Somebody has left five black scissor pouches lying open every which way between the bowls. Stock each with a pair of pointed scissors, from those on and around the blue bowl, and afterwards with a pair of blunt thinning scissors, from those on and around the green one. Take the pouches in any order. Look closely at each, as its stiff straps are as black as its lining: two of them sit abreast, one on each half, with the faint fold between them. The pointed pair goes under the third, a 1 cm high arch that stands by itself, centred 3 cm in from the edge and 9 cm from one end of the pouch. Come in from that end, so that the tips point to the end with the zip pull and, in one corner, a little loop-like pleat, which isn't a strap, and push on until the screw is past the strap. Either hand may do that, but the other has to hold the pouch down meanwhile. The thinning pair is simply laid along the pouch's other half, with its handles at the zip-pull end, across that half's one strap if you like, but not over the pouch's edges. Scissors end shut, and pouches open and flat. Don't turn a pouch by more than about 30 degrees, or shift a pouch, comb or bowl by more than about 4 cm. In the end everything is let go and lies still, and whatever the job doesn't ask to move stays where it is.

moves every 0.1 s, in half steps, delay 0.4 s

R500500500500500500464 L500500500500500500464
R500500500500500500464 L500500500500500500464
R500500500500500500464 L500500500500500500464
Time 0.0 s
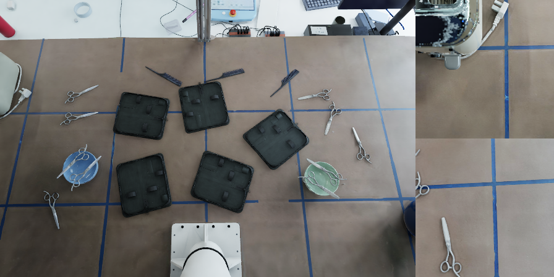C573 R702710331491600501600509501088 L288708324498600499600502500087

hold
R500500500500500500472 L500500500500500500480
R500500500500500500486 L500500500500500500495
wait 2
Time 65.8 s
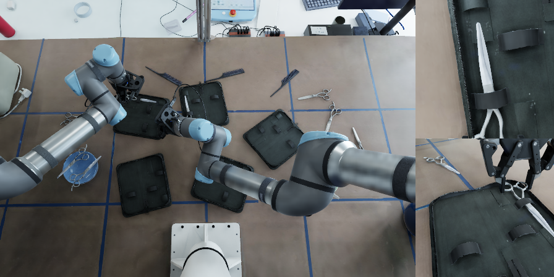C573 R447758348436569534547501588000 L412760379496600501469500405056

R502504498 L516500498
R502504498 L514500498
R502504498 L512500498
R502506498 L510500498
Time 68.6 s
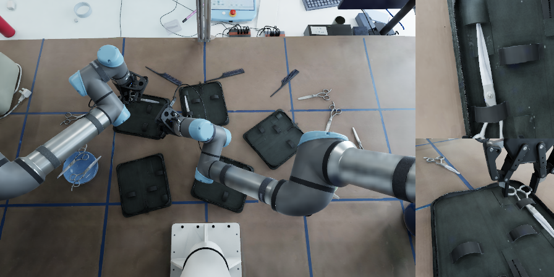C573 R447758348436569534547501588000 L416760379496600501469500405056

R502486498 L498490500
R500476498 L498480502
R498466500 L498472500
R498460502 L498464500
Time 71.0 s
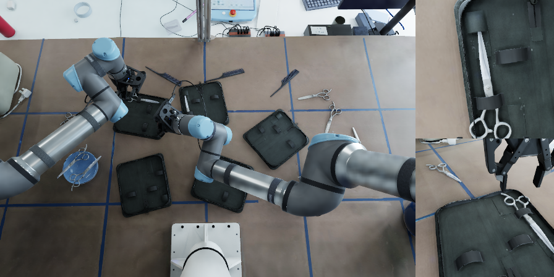C573 R447751347436569533547501588000 L415751379496600501469500405067

L422508486500488498500
L343512465500476498500
L261512439500462496500
L289510444500466498500
L248504417500458496500
L228496393500452496500
L280494408500462496500
L274488391500458496500
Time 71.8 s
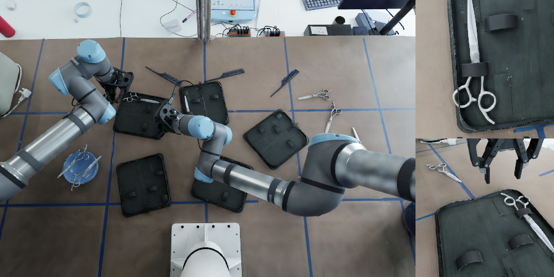C573 R447751347436569533547501588000 L396752374497600501479500402067

L298484390500462496500
L332484401500466496500
L380488426500476496500
L429492453500486498500
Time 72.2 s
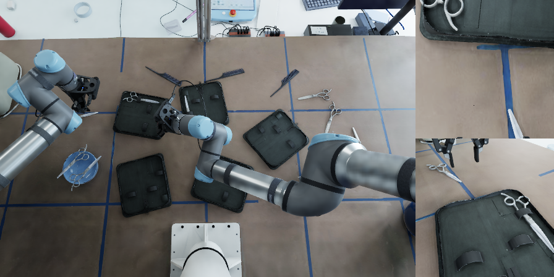C573 R447751347436569533547501588000 L370752365498600500494500400067

L463496475500492498500
L484498488
L494498496
hold
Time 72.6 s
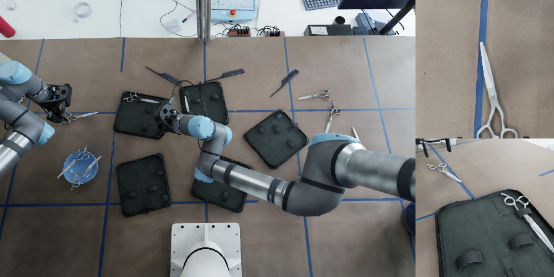C573 R447751347436569533547501588000 L349751353499600500508500400067

hold
hold
hold
hold
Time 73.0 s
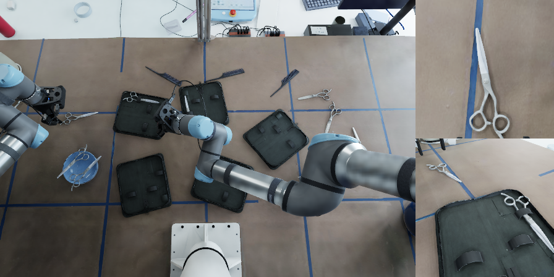C573 R447751347436569533547501588000 L345750351500600500511500401067

R500500490498498500500
R501500464498492498500
R505496428498482498500
R512490386500472498500
R519480352500464500500
R529468327502460500500
R536460323502460502500
R541456335502464502500
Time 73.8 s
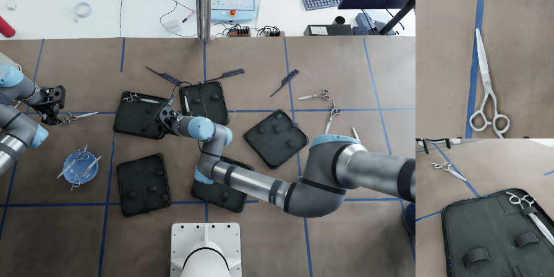C573 R447751343435570531545502590000 L346750351500600500511500401067

R535460369500470502500
R526470411500480502500
R517482448500488500500
R509490474500494500500
